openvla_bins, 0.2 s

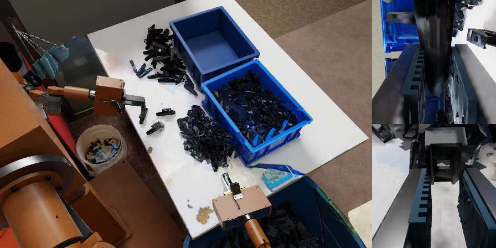R 139 192 1002, -28 -55 79, 95 -26 15, 13. L -167 -82 1076, 95 11 30, -31 57 76, 11. Camera 988, 0 -52 -86

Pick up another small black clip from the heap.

128 129 130 129 128 131 18 128 128 128 128 128 128 0
